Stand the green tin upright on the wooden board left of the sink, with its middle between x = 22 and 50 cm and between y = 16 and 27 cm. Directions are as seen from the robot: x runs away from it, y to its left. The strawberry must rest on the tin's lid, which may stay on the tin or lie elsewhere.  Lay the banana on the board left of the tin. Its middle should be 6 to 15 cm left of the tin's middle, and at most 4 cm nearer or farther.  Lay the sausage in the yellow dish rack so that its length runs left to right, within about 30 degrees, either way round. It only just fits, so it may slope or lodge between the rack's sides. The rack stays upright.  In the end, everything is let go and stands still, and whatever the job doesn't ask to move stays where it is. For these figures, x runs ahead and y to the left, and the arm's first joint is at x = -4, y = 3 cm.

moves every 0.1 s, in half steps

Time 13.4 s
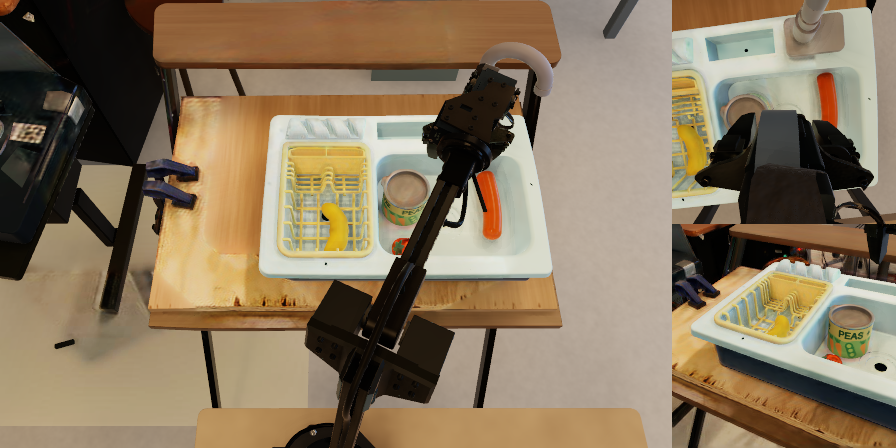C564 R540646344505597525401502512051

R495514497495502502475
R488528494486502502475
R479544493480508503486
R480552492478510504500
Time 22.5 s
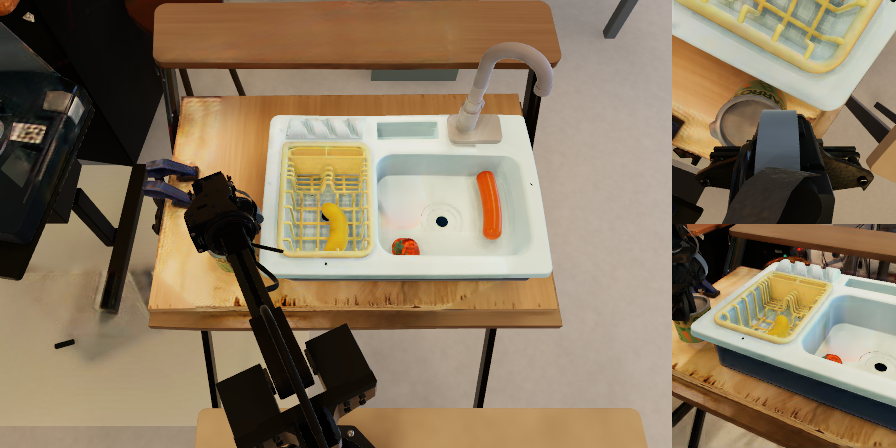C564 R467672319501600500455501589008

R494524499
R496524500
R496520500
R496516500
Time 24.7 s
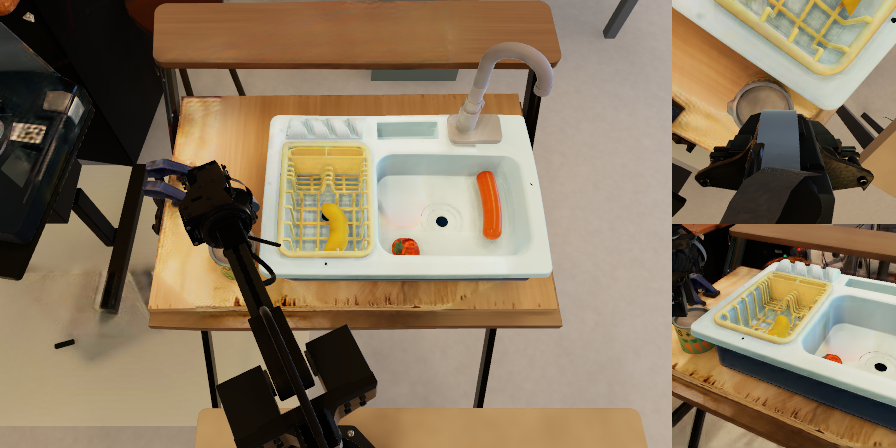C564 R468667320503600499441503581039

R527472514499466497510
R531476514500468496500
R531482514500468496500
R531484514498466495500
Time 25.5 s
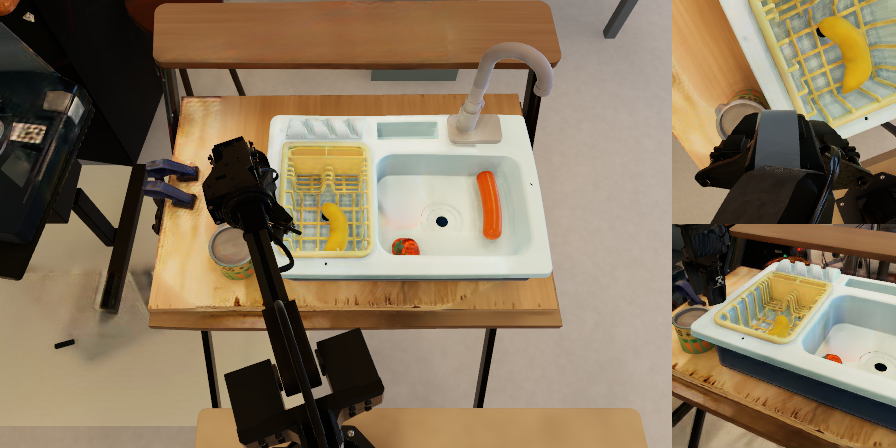C564 R478663325509600501408508538044

R533488515500468496500
R532488517502466496500
R534490518502466496500
R532490517502468496500
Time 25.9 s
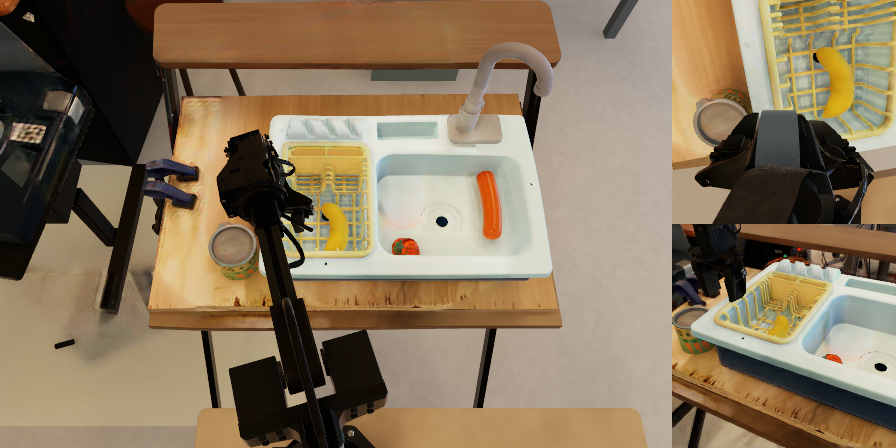C564 R483662327511599503401511511044

R532490517500468496500
R534492518500466496500
R534494518500468496500
R535496516500468496500
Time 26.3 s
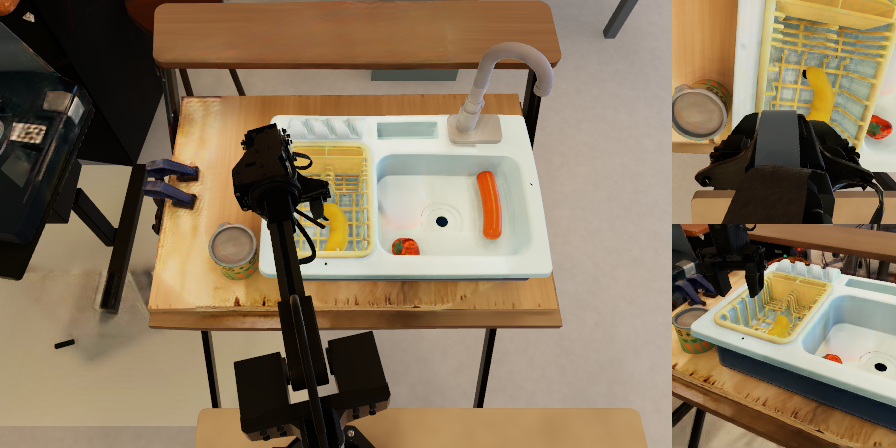C564 R488661329513599505402514487044

R534496518502466496500
R534494518500468496500
R536500514498468495500
R532504512500466496500
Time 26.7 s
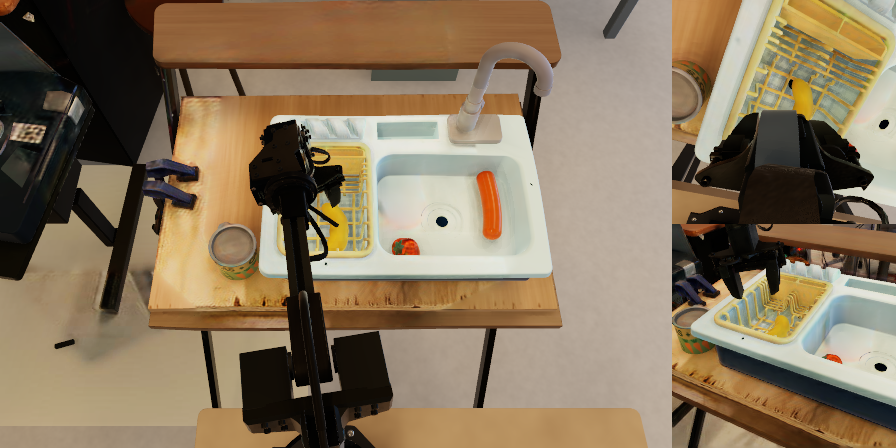C564 R494661333514599509411517458044

R527510509499470497500
R524512506497476496500
R521514504497480496500
R512510502498490499500
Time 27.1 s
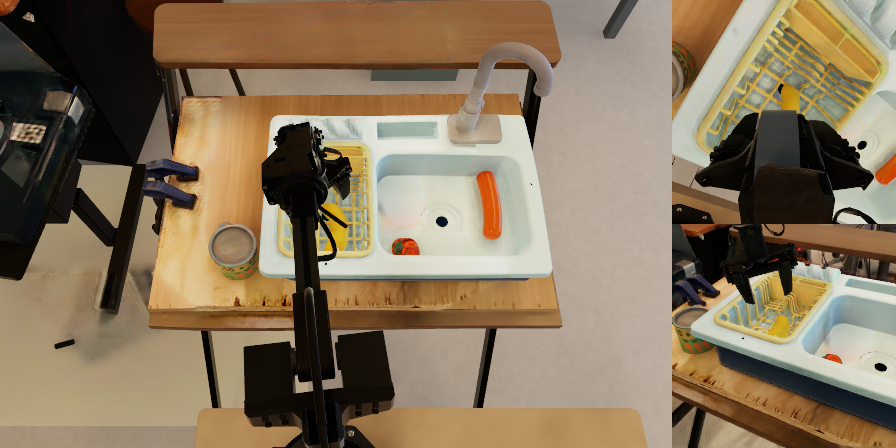C564 R497663334515598512420519442044

R509510500
R508512502
R509516500
R506514501498498499500
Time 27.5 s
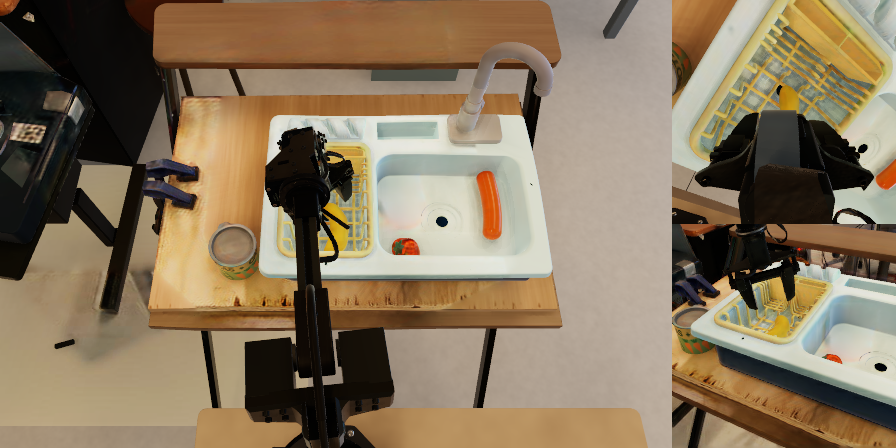C564 R498665335515598512421519442044

R504510500
R506504501
R504502500
R506500501
R506500501
R504500500
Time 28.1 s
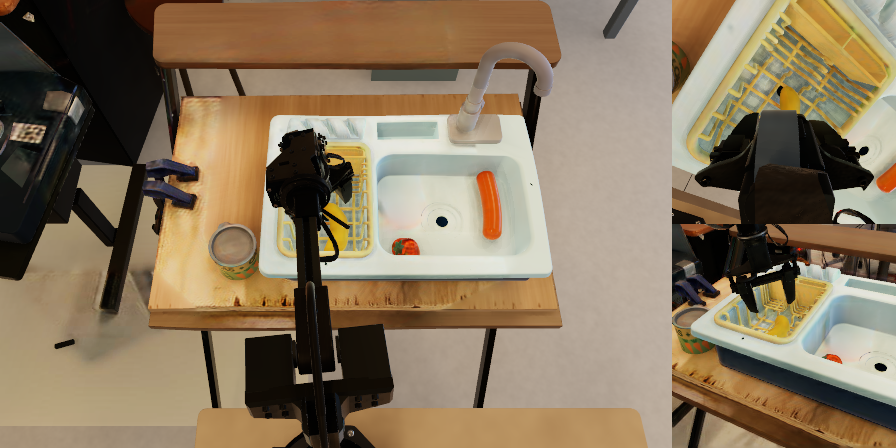C564 R498666335515598512421519441044

hold
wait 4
R505520503
R508542506
R510550503
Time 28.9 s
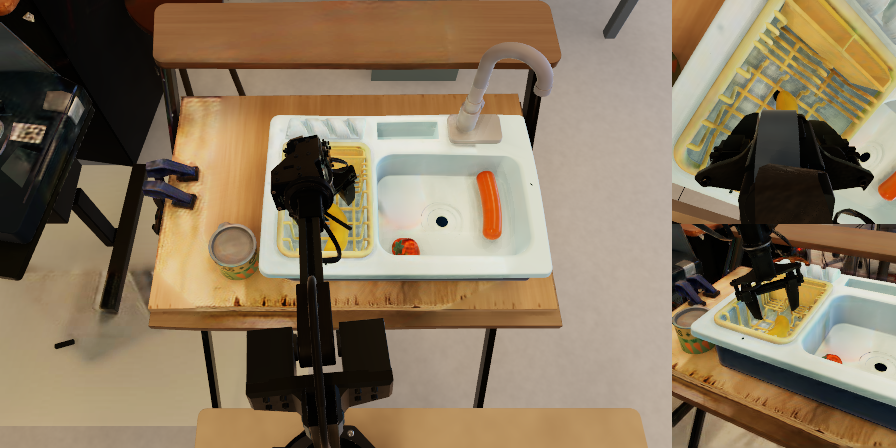C564 R499670336515598513421519441044

R508546502
R504534500
R504524500
R502514501
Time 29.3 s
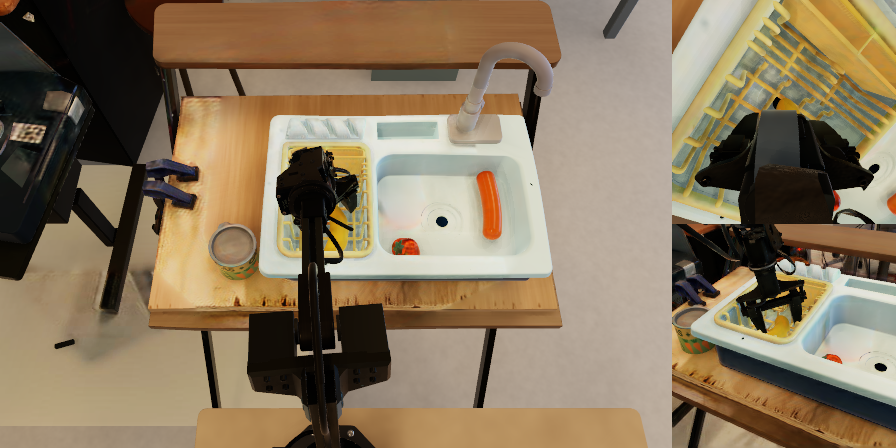C564 R500677336515598512422519441044

R503510499
hold
hold
R501502498502502501460
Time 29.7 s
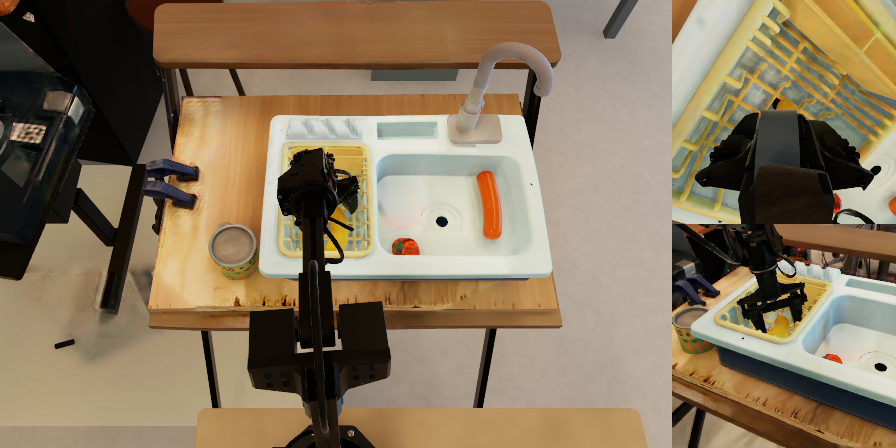C564 R500678336515598512422519441037

R498500499502502501460
R501500498500500500470
R500498500500500500475
R500498500500500500476
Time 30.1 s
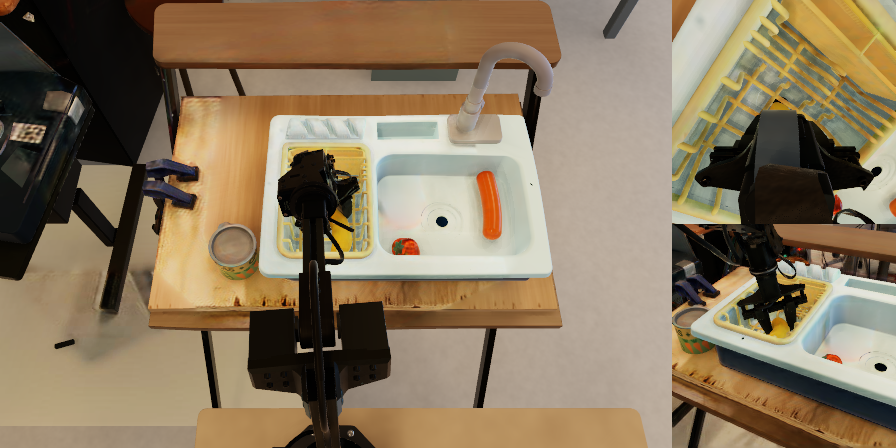C564 R500678336515598512422519441024

R500498500500500500476
R497476505502502501490
R495452509503502504490
R495422509
R499398511
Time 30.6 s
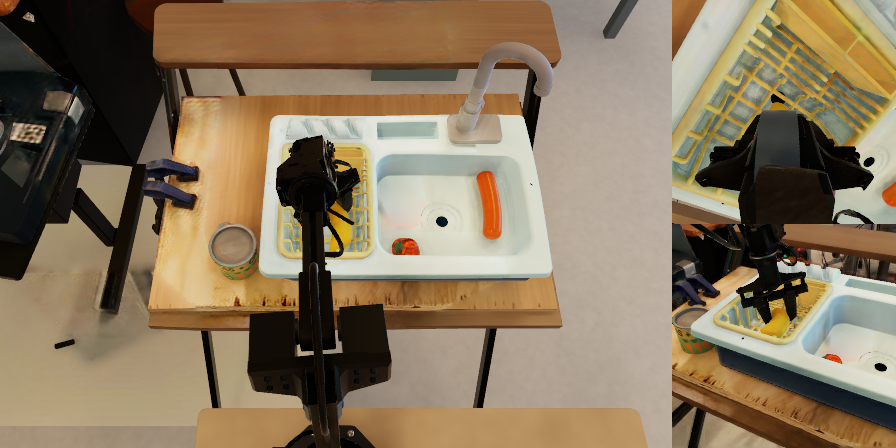C564 R500673336515598509421517441024

R498426508506500501490
R499468506506500501490
R497490501
R498494499
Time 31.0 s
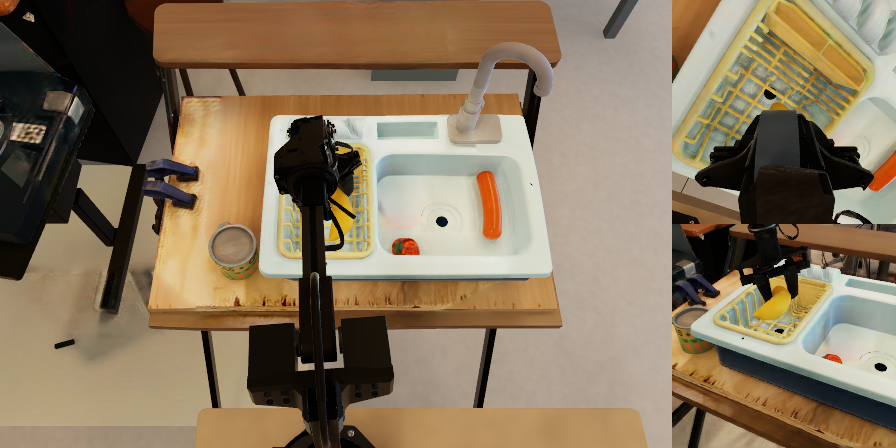C564 R500664338515598512421519442024

R498494499
R497494501
R498494499
R499494502
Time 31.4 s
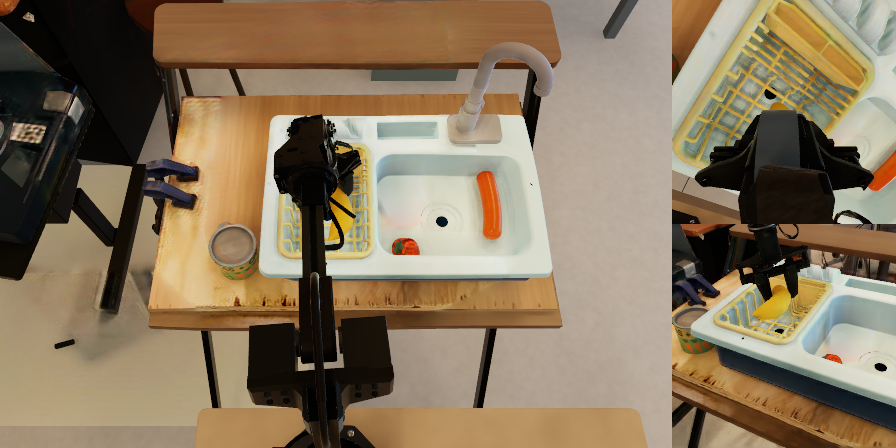C564 R500664338515598511421519442024

hold
hold
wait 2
R479496498
R459488497501496498490
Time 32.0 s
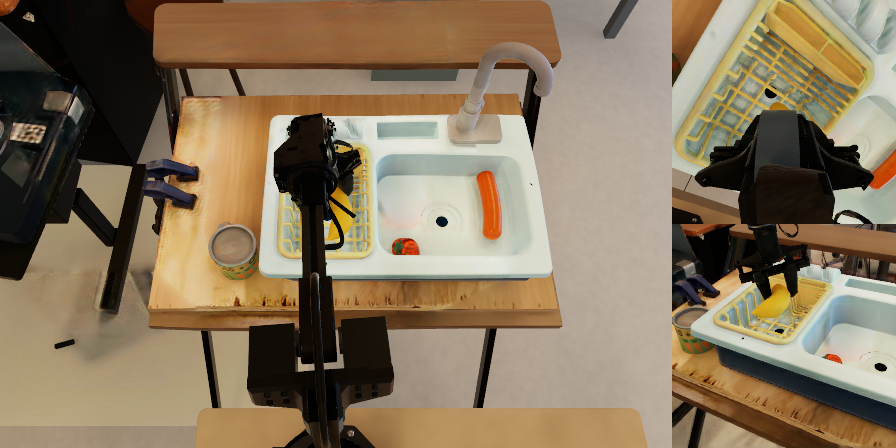C564 R499663338514598511420518442024

R439482495
R427480493
R422490493500496500490
R422502493497498501490
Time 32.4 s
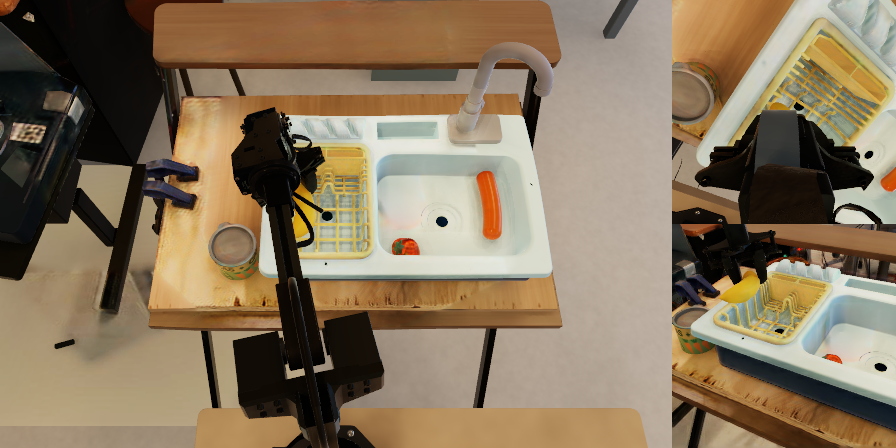C564 R486660336513598512420518443024

R423512491
R423516491
R424524490
R424526490
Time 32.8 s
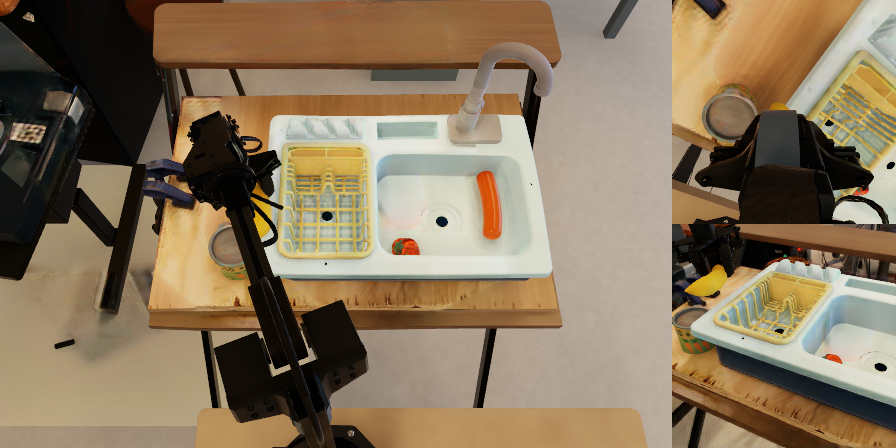C564 R474660335512598513419517443024

R423526491
R423526491498496499490
R424532490
R425532488
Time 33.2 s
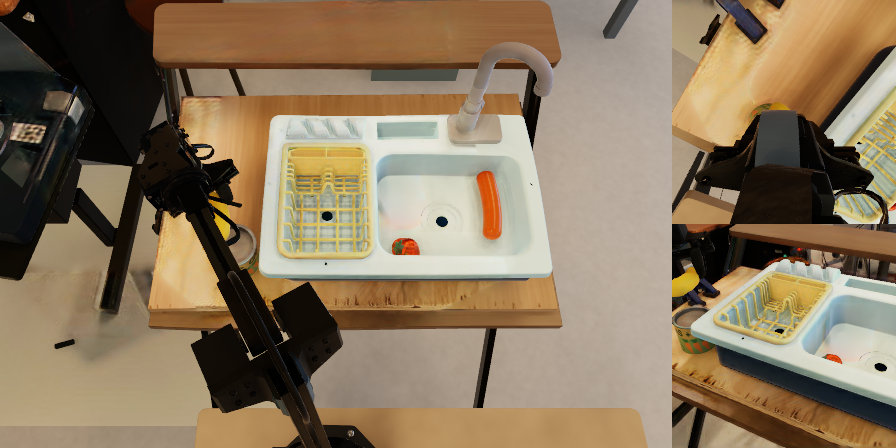C564 R458663334511599513419516443024

R429544492501498498490
R434554493502496501490
R450566492498496499490
R465570489
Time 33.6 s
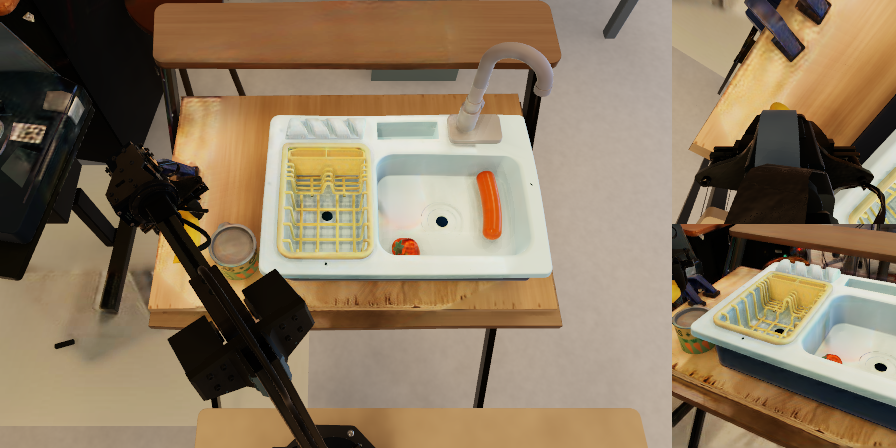C564 R448672332511599512419516443024

R480554492
R485546494
R488546496
R489546494
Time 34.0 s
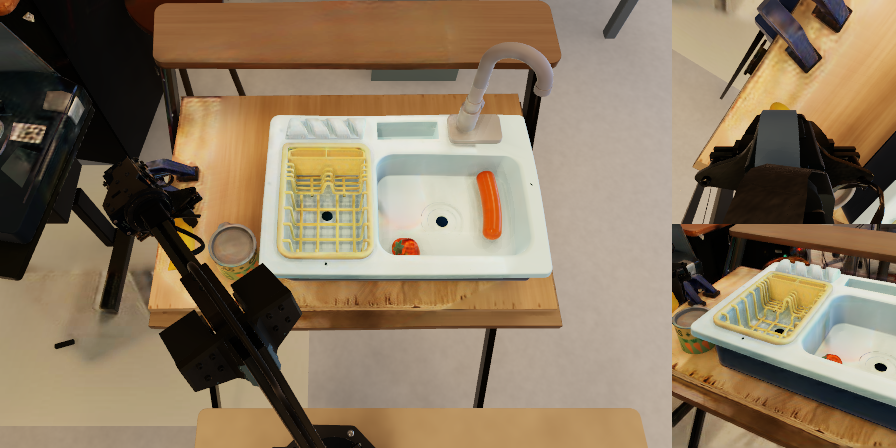C564 R445678332510599513419516443024

R492542494
R493534496
R494526495
R497524496
